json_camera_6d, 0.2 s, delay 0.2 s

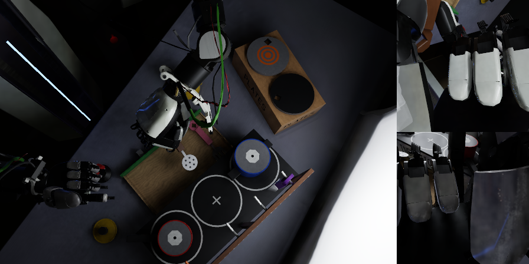R -204 125 609, 53 58 -61, -75 -2 -67, 31, tips 45 99 69, 47 43 74, 22 74 7, 36 73 -8, 46 74 -26. L -58 13 755, -17 14 97, -77 59 -23, 14, tips 47 -88 63, 46 -47 67, 24 -71 8, 36 -69 -6, 50 -67 -21. Camera 833, 0 -28 -96
{"right": {"position": [-0.204, 0.125, 0.609], "rotation": [0.397, -0.814, -0.424, -0.746, -0.017, -0.665], "gripper": 0.031, "thumb": [0.045, 0.099, 0.069], "index": [0.047, 0.043, 0.074], "middle": [0.022, 0.074, 0.007], "ring": [0.036, 0.073, -0.008], "little": [0.046, 0.074, -0.026]}, "left": {"position": [-0.058, 0.013, 0.755], "rotation": [0.611, 0.792, -0.009, -0.773, 0.593, -0.226], "gripper": 0.014, "thumb": [0.047, -0.088, 0.063], "index": [0.046, -0.047, 0.067], "middle": [0.024, -0.071, 0.008], "ring": [0.036, -0.069, -0.006], "little": [0.050, -0.067, -0.021]}}

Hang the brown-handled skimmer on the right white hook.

{"right": {"position": [-0.201, 0.120, 0.609], "rotation": [0.381, -0.814, -0.438, -0.753, 0.002, -0.658], "gripper": 0.028, "thumb": [0.045, 0.100, 0.069], "index": [0.047, 0.042, 0.074], "middle": [0.022, 0.074, 0.007], "ring": [0.036, 0.073, -0.008], "little": [0.046, 0.074, -0.026]}, "left": {"position": [-0.086, 0.018, 0.693], "rotation": [0.494, 0.866, 0.078, -0.818, 0.494, -0.294], "gripper": 0.000, "thumb": [0.047, -0.088, 0.063], "index": [0.046, -0.047, 0.067], "middle": [0.024, -0.071, 0.008], "ring": [0.036, -0.069, -0.006], "little": [0.050, -0.067, -0.021]}}
